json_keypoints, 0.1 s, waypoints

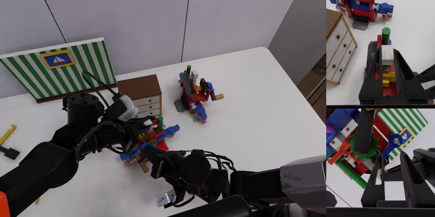R 256 14 142, 75 57 -34, -21 69 69, 20. L 317 1 169, 27 -83 -49, -95 -31 0, 14. Camera 58 25 663, 51 -13 -85, -26 -97 0
{"right": {"points": [166.7, -54.4, 182.2, 260.8, 0.5, 127.9, 252.2, 28.2, 156.0]}, "left": {"points": [284.3, 100.5, 227.8, 300.9, -3.9, 168.6, 332.9, 6.7, 168.6]}}

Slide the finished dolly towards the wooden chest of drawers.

{"right": {"points": [185.5, -107.5, 214.6, 283.0, -63.6, 152.3, 285.4, -35.0, 205.2]}, "left": {"points": [283.0, 99.8, 226.7, 305.4, -2.6, 167.3, 324.4, 3.6, 167.3]}}
